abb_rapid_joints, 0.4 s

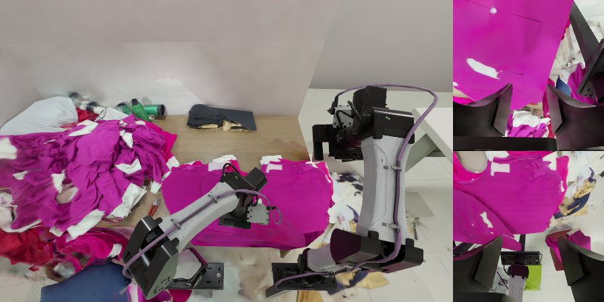R joints -12 85 111 -86 -6 -11, 276 -241 315, 50 -1 -87, 0 -100 0, 87. L joints -44 75 58 -69 -4 54, 172 80 117, 10 1 -99, -98 15 -10, 53. Camera -108 70 822, 63 1 -78, 1 -100 -1
T_ROB_R: MoveAbsJ [-12.1,84.9,110.8,-86.5,-5.6,-10.7], vmax, fine, tool0;
T_ROB_R: g_MoveTo 87.0;
T_ROB_L: MoveAbsJ [-44.3,75.3,58.0,-68.8,-4.5,54.0], vmax, fine, tool0;
T_ROB_L: g_MoveTo 52.6;

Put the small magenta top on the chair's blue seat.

T_ROB_L: MoveAbsJ [-44.7,75.7,57.6,-68.4,-4.2,53.5], vmax, fine, tool0;
T_ROB_L: g_MoveTo 52.7;
